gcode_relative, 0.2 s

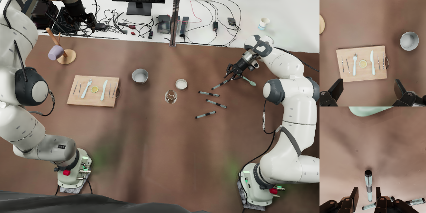R 647 -408 42, -38 52 -77, -81 -58 0, 33. L 586 464 459, -2 -2 -100, -7 -100 2, 87. Camera -146 23 1168, 43 3 -90, 8 -100 1

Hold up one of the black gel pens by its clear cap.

T1 G91 G1 X-2.0 Y2.0 Z-2.4 A0.0 B0.0 C0.0 S32.0
T2 G91 G1 X-2.2 Y-4.0 Z-2.5 A0.0 B0.0 C-1.8 S47.1
